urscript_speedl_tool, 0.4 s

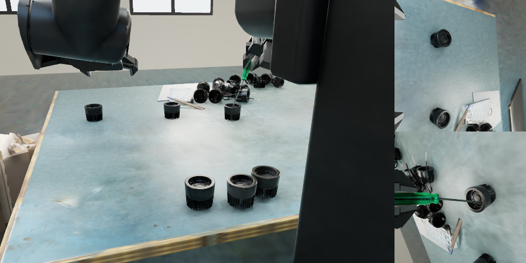R 177 177 1141, -28 72 63, -95 -29 -9, 17. L -240 178 947, -10 60 79, 99 0 13, 107. Camera 371, 0 34 94, 100 -1 0

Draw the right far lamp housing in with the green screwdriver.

speedl(in_tool([0.046, 0.008, -0.039, -0.01, 0.10, -0.02]), a=5) # right
rq_move(255) # right
speedl(in_tool([0.000, 0.000, 0.000, 0.00, 0.00, 0.00]), a=5) # left
rq_move(0) # left
